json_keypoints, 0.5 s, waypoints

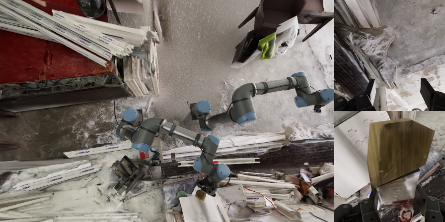R 589 176 379, 46 -28 -84, -55 -83 -2, 52. L 117 1080 401, 7 47 -88, -95 29 8, 62. Camera 262 -31 1638, -18 2 -98, 11 99 0
{"right": {"points": [533.7, 209.6, 479.6, 609.0, 205.5, 379.6, 569.5, 145.9, 377.9]}, "left": {"points": [108.2, 1023.4, 506.2, 77.6, 1092.3, 404.2, 155.9, 1068.1, 397.5]}}

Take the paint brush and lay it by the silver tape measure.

{"right": {"points": [533.8, 209.6, 479.6, 598.1, 188.8, 379.2, 580.8, 162.6, 378.4]}, "left": {"points": [81.9, 1034.2, 506.5, 47.4, 1100.9, 404.3, 126.5, 1080.1, 397.0]}}
